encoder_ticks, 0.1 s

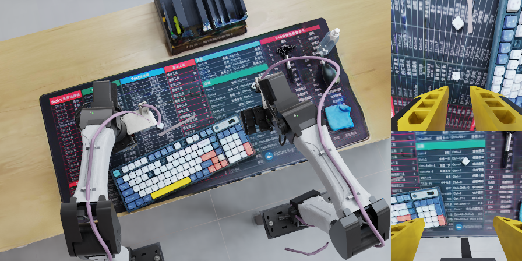R joints 8 74 61 -59 3 8, 271 -219 141, 31 0 -95, 0 -100 0, 94. L joints -13 104 79 -61 8 66, 336 152 79, 4 -15 -99, -98 -19 -1, 30. Camera 53 43 1223, 21 -7 -98, -28 -96 0
2140,2891,2742,1378,2077,2136,94,1902,3236,2948,1358,2135,2801,30

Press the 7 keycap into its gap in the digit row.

2140,2891,2742,1378,2077,2136,94,1881,3303,2945,1381,2048,2824,30
